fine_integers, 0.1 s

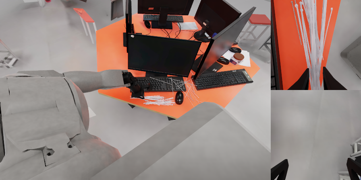R 594 -289 154, 78 -8 -63, 0 -99 13, 89. L 371 445 93, 37 -31 -88, -63 -77 0, 21. Base. Head 58 57. Camera 80 82 871, 30 47 -83, 84 -54 0
59406,-28917,15404,27308,871,12974,8939,37145,44515,9308,27194,-9678,6974,2110,0,0,0,10199,10035

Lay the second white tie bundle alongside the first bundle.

59400,-28922,15377,27325,859,12969,8926,38613,39341,9031,27420,-9168,7008,1546,0,0,0,10196,10040
